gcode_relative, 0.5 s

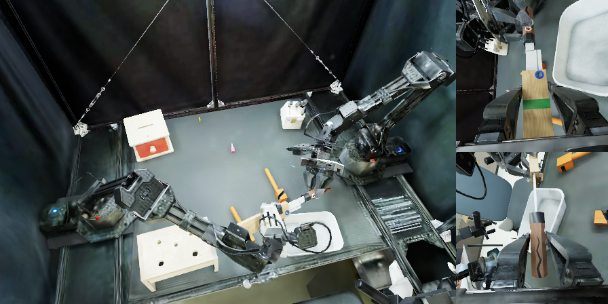R -146 -202 128, -71 49 -51, 67 26 -69, 24. L -187 -72 141, 66 -55 -51, -66 -9 -75, 42. Camera -510 150 905, 60 -13 -79, -22 -97 -1

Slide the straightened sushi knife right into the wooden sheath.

T1 G91 G1 X-4.3 Y14.6 Z1.3 A0.0 B0.0 C0.0 S7.7
T2 G91 G1 X4.2 Y-13.0 Z-1.1 A0.0 B0.0 C0.0 S24.8
